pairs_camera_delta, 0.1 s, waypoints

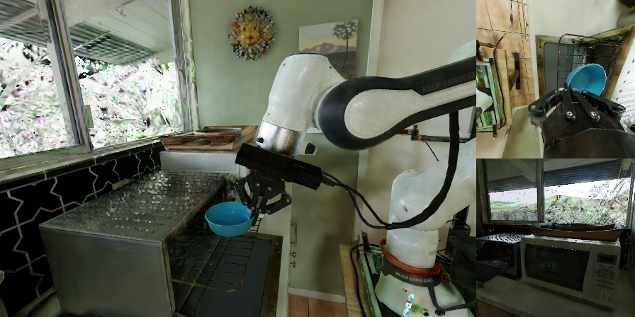R 34 137 477, -25 92 29, -94 -30 17, 4. Camera 477, -4 -97 -23

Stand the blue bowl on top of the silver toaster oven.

position x=+5 y=-6 z=-2 rotation rx=-0.2 ry=+0.4 rz=-1.4 grip=-3
